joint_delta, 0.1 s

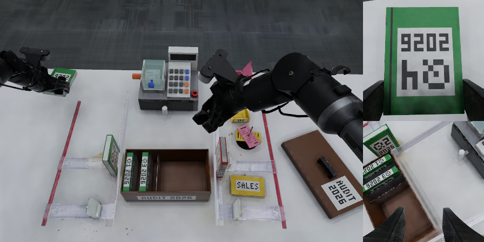R joints 15 90 -70 39 58 -58, 325 -88 238, 18 55 -82, 85 -50 -15, 37. L joints 12 129 -99 -17 39 27, 539 365 68, 45 -4 -89, -14 -99 -2, 74. Camera 13 -38 692, 54 0 -84, 0 -100 0

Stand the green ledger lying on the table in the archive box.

R500500500500500500499 L465438556577426502489
